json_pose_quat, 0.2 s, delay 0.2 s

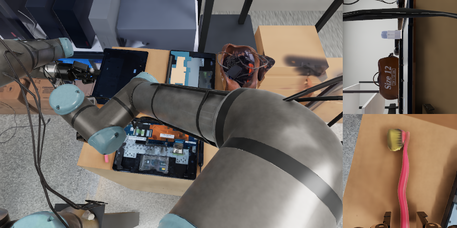R 292 253 18, -4 -1 -100, 17 -99 0, 34. L 589 323 4, -9 -100 -2, 0 2 -100, 34. Camera 68 1 762, 41 1 -91, 1 -100 -1
{"right": {"position": [0.292, 0.253, 0.018], "rotation": [0.002, 0.996, 0.084, -0.018], "gripper": 0.034}, "left": {"position": [0.589, 0.323, 0.004], "rotation": [0.035, -0.031, -0.715, 0.698], "gripper": 0.034}}

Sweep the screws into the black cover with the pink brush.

{"right": {"position": [0.261, 0.248, 0.088], "rotation": [0.000, 0.996, 0.083, -0.017]}, "left": {"position": [0.595, 0.376, 0.018]}}
